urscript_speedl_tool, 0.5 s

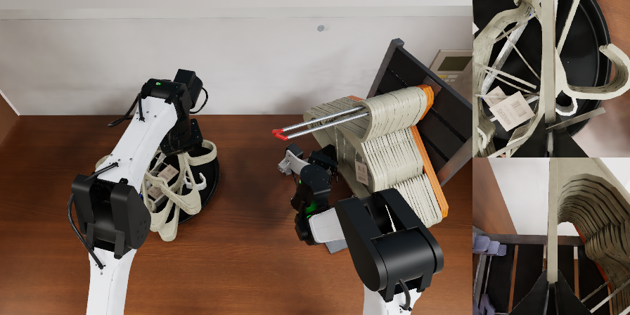R 237 622 492, 49 1 87, -1 -100 2, 6. L -153 633 503, -11 97 23, 94 2 35, 4. Camera 779, -1 80 60, 100 1 0

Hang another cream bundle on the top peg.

speedl(in_tool([0.000, 0.000, 0.000, 0.00, 0.00, 0.00]), a=5) # right
rq_move(255) # right
speedl(in_tool([0.003, -0.001, -0.003, 0.00, -0.01, 0.00]), a=5) # left
rq_move(255) # left
